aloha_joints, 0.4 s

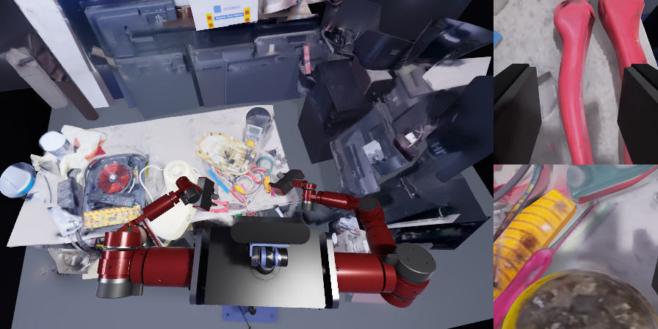R joints 152 -84 -25 58 42 -19 -131, 509 -111 62, 44 43 -79, 70 -72 -1, 73. L joints -102 -76 143 -94 -32 71 47, 379 215 72, 4 -41 -91, -99 10 -9, 34. Camera -85 47 1392, 46 1 -89, 3 -100 1
[-1.789, -1.334, 2.487, -1.644, -0.556, 1.232, 0.826, 0.44, 2.653, -1.463, -0.444, 1.015, 0.738, -0.340, -2.291, 0.94]

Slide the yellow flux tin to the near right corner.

[-1.789, -1.334, 2.487, -1.644, -0.556, 1.232, 0.826, 0.43, 2.641, -1.481, -0.449, 0.975, 0.734, -0.321, -2.291, 0.44]
